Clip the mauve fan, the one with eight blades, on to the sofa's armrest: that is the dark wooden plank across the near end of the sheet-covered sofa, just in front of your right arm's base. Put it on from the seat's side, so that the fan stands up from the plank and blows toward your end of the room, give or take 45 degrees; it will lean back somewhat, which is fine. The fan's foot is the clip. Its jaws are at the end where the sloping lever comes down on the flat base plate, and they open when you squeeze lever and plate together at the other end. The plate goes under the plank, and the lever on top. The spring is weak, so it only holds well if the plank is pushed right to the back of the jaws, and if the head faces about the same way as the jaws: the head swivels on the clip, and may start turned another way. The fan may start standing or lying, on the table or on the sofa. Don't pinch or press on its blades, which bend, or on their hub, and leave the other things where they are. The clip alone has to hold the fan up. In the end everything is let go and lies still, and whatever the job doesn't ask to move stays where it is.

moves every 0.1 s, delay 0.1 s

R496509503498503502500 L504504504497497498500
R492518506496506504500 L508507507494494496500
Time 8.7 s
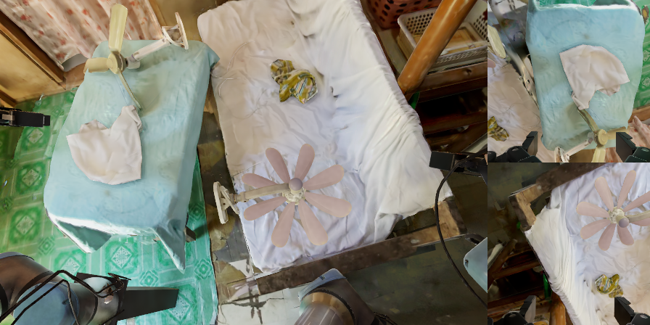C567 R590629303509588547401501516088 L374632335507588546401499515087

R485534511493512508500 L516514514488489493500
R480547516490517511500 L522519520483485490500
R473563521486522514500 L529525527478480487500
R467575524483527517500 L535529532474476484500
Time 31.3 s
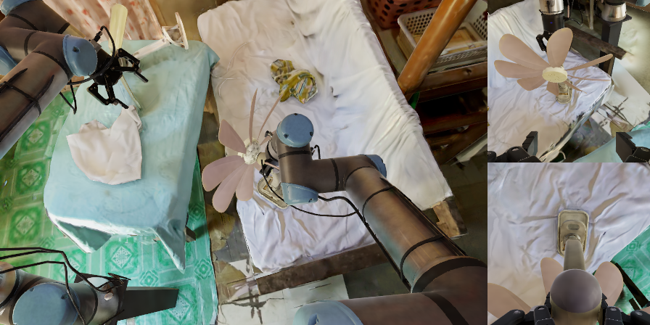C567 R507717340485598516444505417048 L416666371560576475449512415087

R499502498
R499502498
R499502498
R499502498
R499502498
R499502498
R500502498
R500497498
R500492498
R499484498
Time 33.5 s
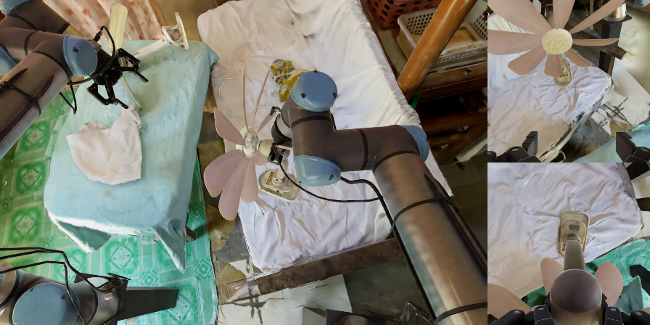C567 R509683335481598508474502404048 L416666371560576475449512415087

R511484481500464500490
R512485481500464500490
R512486481500464500490
R512486481499463501490
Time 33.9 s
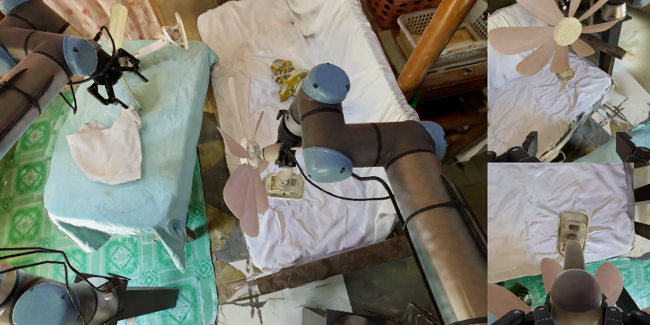C567 R512680331479598502500502400048 L416666371560576475449512415087

R512486481499463501490
R512486481499463501490 L510500499502499502500
R512486481499463501490 L521500499503499505500
R512487481500464500490 L541500497506499510500
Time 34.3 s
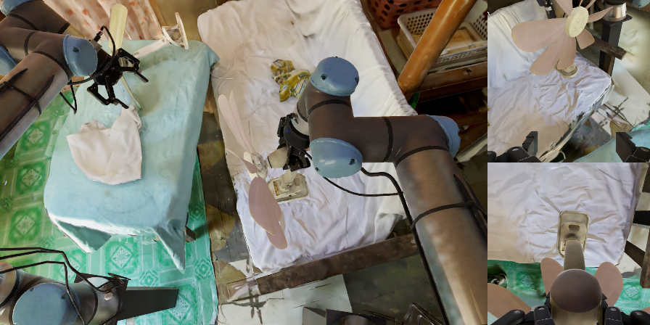C567 R515677325479598493534500406048 L417666371559577475449512415087

R512487481500464500490 L558499496508499514500
R513488481500464500490 L578503494509498519500
R513489480499464500490 L593506491509497522500
R514490479499463500490 L602517486502494524500
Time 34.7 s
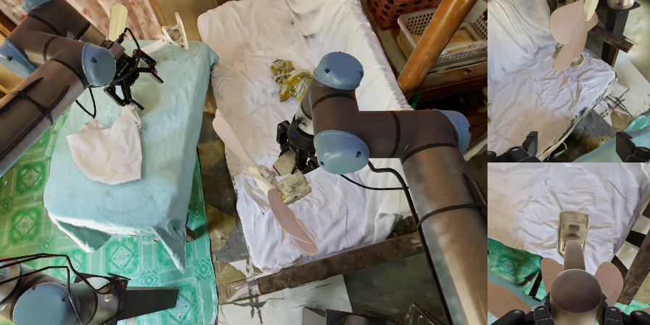C567 R518675321482598487560500420048 L432667370549585481448510415087

R515491478499463500490 L607526481495491526500
R516493477499463501490 L605540475484487525500
R516494476499463501490 L603552470475484525500
R517496475499464501490 L599561466468481524500
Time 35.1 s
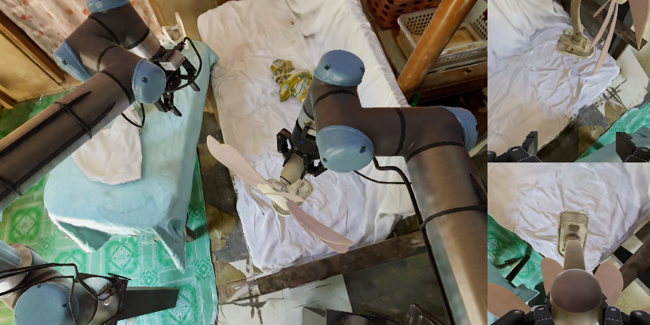C567 R521673315487597481582499442048 L457674365532592478455494411087

R518498474499464500490 L596566464464479524500
R518500473499464500490 L595569463462478524500
R519501472499464500490 L594570462461478524500
R519502471499463500490 L594571462461478524500
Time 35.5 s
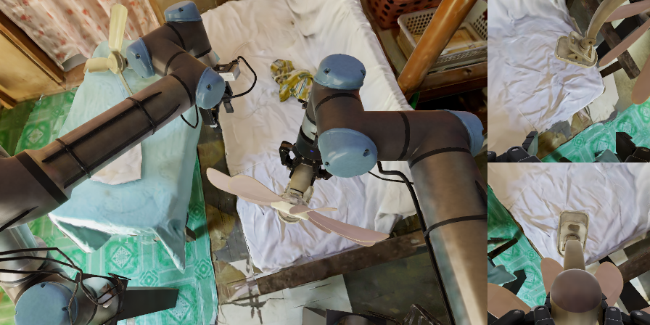C567 R525673310492597477594499465048 L477687358521588458472465411087

R519502471499463500490 L594571462461478524500
R518502471499464500490 L592571459461481522500
R518502472499464500490 L590571456461484520500
R516502474499467500490 L582568454464490515500
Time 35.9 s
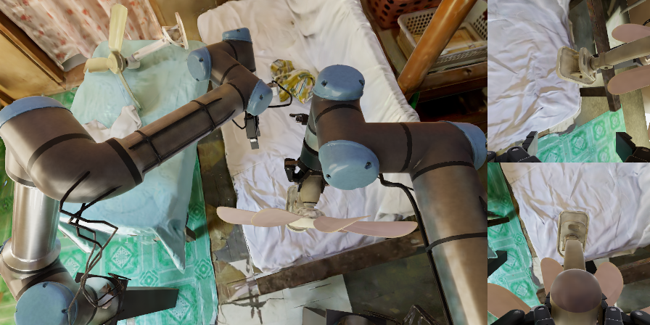C567 R530674303499597475600499495048 L499704348514574434497434425087

R515502476499470500490 L575565452466494511500
R512502480499475500490 L564557454471498507500
R510501483499479500490 L555551457474500504500
R506501488500486500490 L544542464479501502500
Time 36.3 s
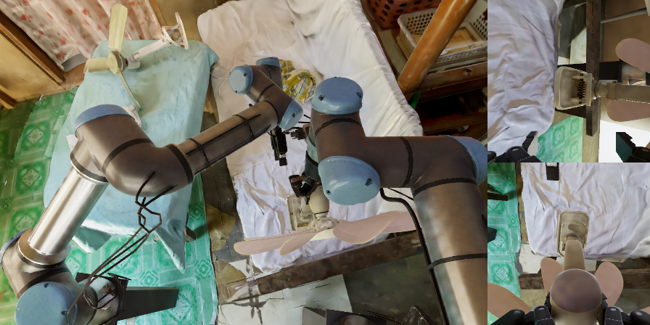C567 R533674298505597475598500520048 L518720337512554417509416447087

R504500492500491500490 L535534470483501501500
R502500496500495500490 L524523479488501500500
R501499498 L515515487493501500500
L508508492496500500500
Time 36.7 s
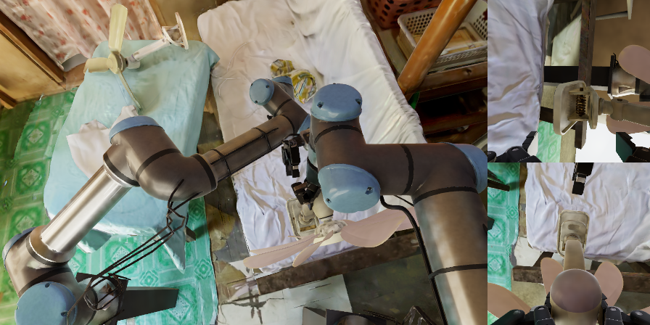C567 R534675296508597475596500529048 L527728330511541409510409460087

L504505496
L502502498
L501501499
hold
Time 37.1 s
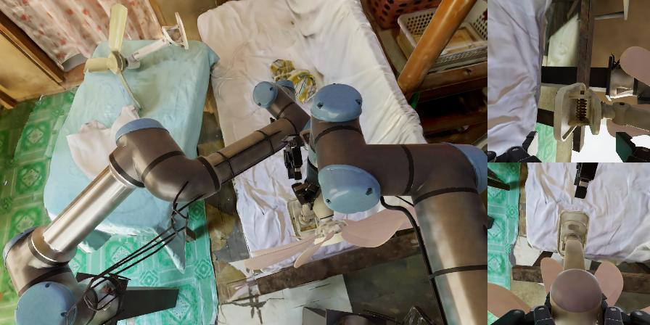C567 R535674296508597475595500530048 L528730328511539408510408462087

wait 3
L502503492497501499500
L504506483494501498500
L508510470490502496500
L511514459487502495500
L510514455487502495500
